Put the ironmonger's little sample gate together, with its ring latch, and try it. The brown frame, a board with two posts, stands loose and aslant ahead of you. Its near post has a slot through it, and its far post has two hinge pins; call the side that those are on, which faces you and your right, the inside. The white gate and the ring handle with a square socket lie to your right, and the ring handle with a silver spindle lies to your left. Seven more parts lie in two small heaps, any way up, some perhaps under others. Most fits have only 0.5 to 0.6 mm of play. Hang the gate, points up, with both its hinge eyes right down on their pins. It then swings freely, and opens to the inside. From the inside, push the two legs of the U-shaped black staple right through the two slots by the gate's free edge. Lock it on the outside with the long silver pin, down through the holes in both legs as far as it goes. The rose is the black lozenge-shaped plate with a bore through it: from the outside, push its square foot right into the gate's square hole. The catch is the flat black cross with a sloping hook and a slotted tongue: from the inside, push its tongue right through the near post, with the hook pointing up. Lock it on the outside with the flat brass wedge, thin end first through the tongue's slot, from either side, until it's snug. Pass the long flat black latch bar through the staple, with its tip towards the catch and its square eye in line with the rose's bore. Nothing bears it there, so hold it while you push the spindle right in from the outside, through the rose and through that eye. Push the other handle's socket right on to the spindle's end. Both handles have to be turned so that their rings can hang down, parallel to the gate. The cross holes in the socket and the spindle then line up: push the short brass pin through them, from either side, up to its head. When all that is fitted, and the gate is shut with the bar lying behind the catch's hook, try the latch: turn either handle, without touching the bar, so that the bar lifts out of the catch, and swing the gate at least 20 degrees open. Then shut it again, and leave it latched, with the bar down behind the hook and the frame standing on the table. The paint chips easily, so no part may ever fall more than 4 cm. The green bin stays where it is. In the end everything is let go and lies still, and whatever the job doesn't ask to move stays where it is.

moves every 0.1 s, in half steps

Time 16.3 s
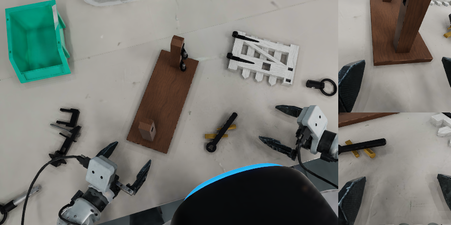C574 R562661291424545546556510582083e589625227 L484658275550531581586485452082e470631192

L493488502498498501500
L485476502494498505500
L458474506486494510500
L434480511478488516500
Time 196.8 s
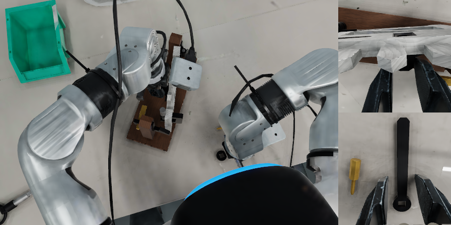C574 R541664276514599506538500407029e559594292 L498645306519598499482502402020e468586267

R501506496
R503504497498500499472
R503504497498500499472
R501504498500500500486
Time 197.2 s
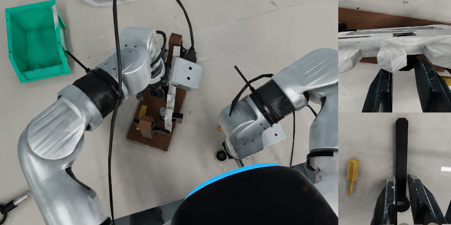C574 R542664276515599505538499407012e559594292 L498645306519598499482502402020e468586267

R500504500500500500490
R501504498500500500490
R501504498500500500490
R501504498
R501504498
R501504498
R501504498
R501500498
R501494498
R500484500
R501476496e496470501
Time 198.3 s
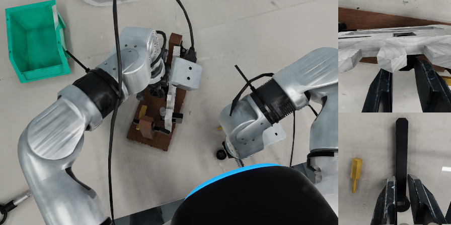C574 R541663277514599507538501407012e559593292 L498645306519598499482502402020e468586267

R504472495e496466499
R504472493
R507484490
R504492493
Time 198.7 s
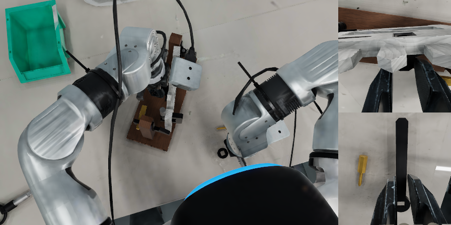C574 R541659277514599507538501407012e559588292 L498645306519598499482502402020e468586267

R504498495
R501498496
hold
hold
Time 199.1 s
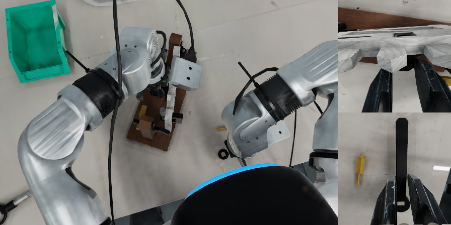C574 R542659276514599506537500407012e559588292 L498645306519598499482502402020e468586267

hold
hold
hold
R498492499495506503490
R495486496489512507490
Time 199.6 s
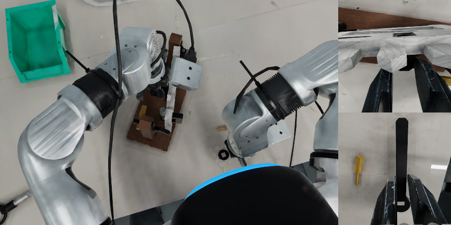C574 R542658275514599503535497406012e561587291 L498645306519598499482502402020e468586267

R490482497479524514490
R485484495471532519490
R476484495463542526490
R473484492458548529490
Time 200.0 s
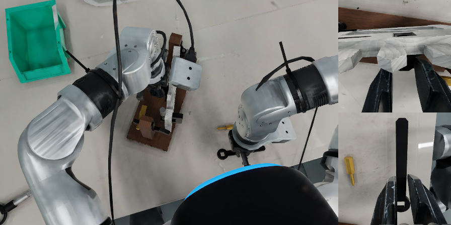C574 R541655274502598480515480403012e571585288 L498645306519598499482502402020e468586267

R470482497455552532490
R467480498454552534490
R465480510456554535490
R465478519455554537490
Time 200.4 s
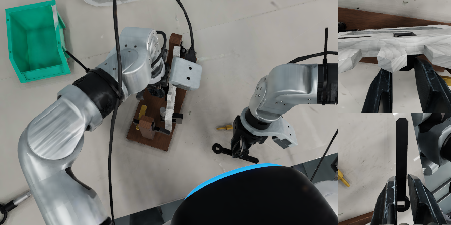C574 R537652273474586456489452413012e580586283 L498645306519598499482502402020e468586267

R464476531457554537490
R463476539457556539490
R458474550457556539490
R459472561459558540490
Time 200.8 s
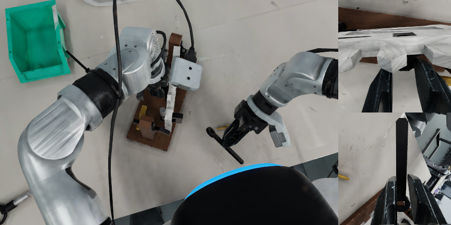C574 R531649279442564449475427436012e583590282 L498645306519598499482502402020e468586267

R458472569459556540490
R457472573460556542490
R457472579463556541490
R460472584464558541490
